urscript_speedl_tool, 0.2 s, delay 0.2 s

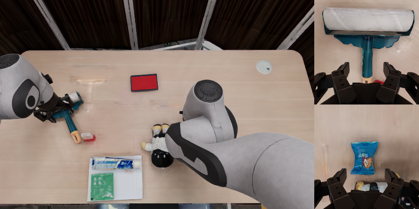R 123 802 222, -1 100 -1, 0 -1 -100, 72. L -382 824 277, 9 98 -15, 86 0 50, 65. Camera 901, 0 93 37, 100 0 0

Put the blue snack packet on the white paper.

speedl(in_tool([-0.002, 0.000, -0.004, -0.02, -0.01, 0.00]), a=5) # right
rq_move(38) # right
speedl(in_tool([0.000, 0.000, 0.000, 0.00, 0.00, 0.00]), a=5) # left
rq_move(61) # left
